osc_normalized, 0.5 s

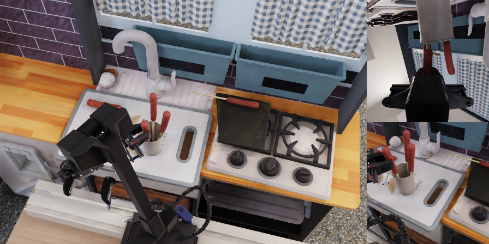R 210 84 135, 70 -71 2, 70 70 14, 18. Camera -223 -94 878, 54 11 -84, 22 -98 1

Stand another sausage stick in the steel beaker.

[-0.001, 0.002, -0.012, -0.007, 0.005, -0.002, -0.08]
